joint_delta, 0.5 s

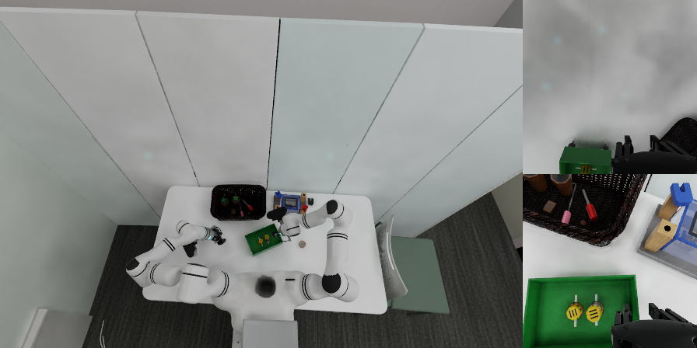R joints 86 89 -2 95 -120 41 85, 322 -74 71, 25 11 -96, 43 -90 1, 28. L joints -11 -72 -63 -113 -64 63 17, 272 217 112, 21 -31 -93, 83 56 1, 27. Camera -141 22 1462, 50 1 -86, 3 -100 1

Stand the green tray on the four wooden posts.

R488527491459506484483501 L500500500500500500500499
